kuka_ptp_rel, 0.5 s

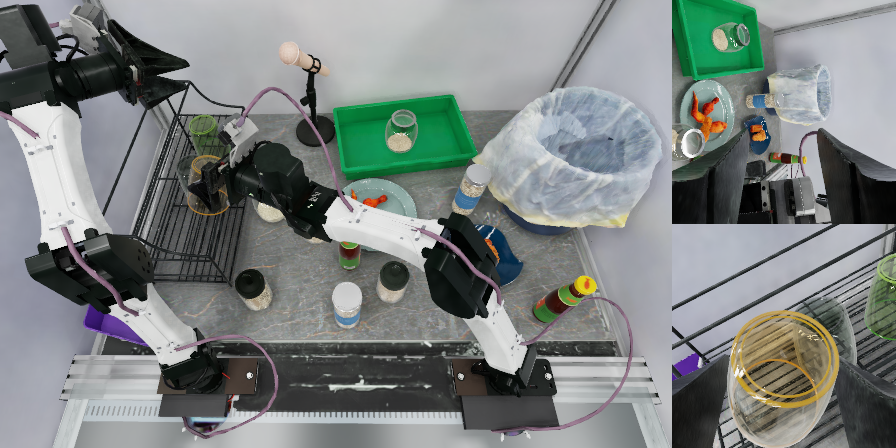R joints 59 126 107 18 -4 16, 322 280 287, 45 89 -1, 86 -44 -26, 75. L joints 21 105 128 -56 60 -40, 424 300 438, 70 -66 -26, -6 -43 90, 48. Camera -115 15 860, 50 3 -87, 1 -100 -3

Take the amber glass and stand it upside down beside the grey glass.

R: PTP_REL {A1 2.36, A2 10.98, A3 22.03, A4 -15.86, A5 -3.56, A6 -10.17}
R: GRIP(34.1)
L: PTP_REL {A1 0.05, A2 -0.73, A3 -1.33, A4 1.18, A5 -0.07, A6 -0.39}
L: GRIP(48.2)
